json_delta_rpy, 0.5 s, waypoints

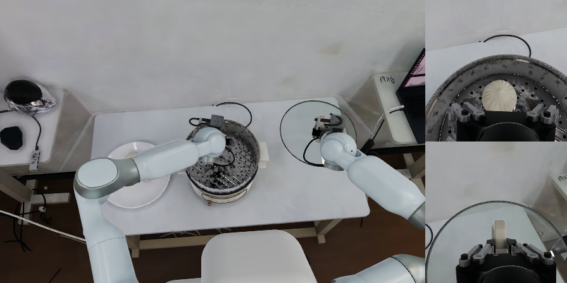R 607 -405 309, 69 -18 -71, -25 -97 0, 20. L 635 -31 213, 49 -13 -86, -25 -97 0, 90. Camera 0 18 1390, 47 -2 -88, -8 -100 -2

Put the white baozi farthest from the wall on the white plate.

{"right": {"position": {"x": 0.0, "y": -1.0, "z": 0.3}, "grip": 0.00}, "left": {"position": {"x": 21.6, "y": -5.7, "z": -52.0}, "rotation": {"roll": 0.2, "pitch": 0.1, "yaw": 0.1}}}
